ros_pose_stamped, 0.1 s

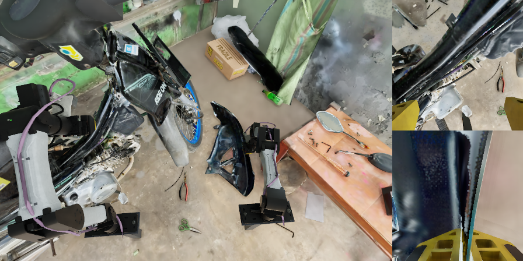R 436 -379 -362, -5 17 -98, 6 -98 -17, 3. L 272 353 310, 50 -1 -87, 1 -100 1, 77. Camera -139 -36 908, 52 -2 -85, -7 -100 -2
right_pose: {position: {x: 0.4360, y: -0.3791, z: -0.3618}, orientation: {x: -0.996, y: -0.033, z: 0.020, w: 0.085}}
right_gripper: {position: 0.0032}
left_pose: {position: {x: 0.2721, y: 0.3532, z: 0.3099}, orientation: {x: 0.966, y: 0.008, z: 0.259, w: 0.005}}
left_gripper: {position: 0.0768}

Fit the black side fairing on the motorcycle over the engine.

right_pose: {position: {x: 0.4381, y: -0.3786, z: -0.3375}, orientation: {x: -0.994, y: -0.037, z: 0.011, w: 0.100}}
right_gripper: {position: 0.0000}
left_pose: {position: {x: 0.2724, y: 0.3475, z: 0.3053}, orientation: {x: 0.968, y: 0.003, z: 0.252, w: 0.015}}
left_gripper: {position: 0.0551}
